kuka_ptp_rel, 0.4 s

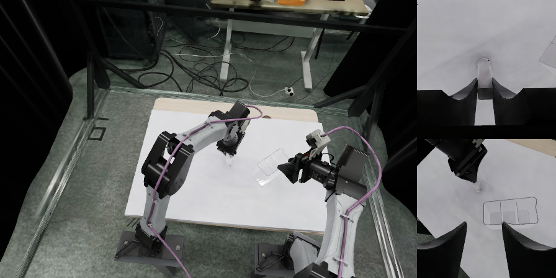R joints -23 52 45 -39 -59 -29, 246 -187 207, 67 65 -37, 62 -76 -21, 51. L joints -34 112 87 -44 2 -8, 347 -12 71, 28 -22 -93, -44 -89 8, 19. Camera -156 45 911, 56 3 -83, 8 -100 2

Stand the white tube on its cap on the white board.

R: GRIP(51.9)
L: PTP_REL {A1 -0.18, A2 -0.62, A3 0.33, A4 0.33, A5 0.79, A6 -0.20}
L: GRIP(48.5)
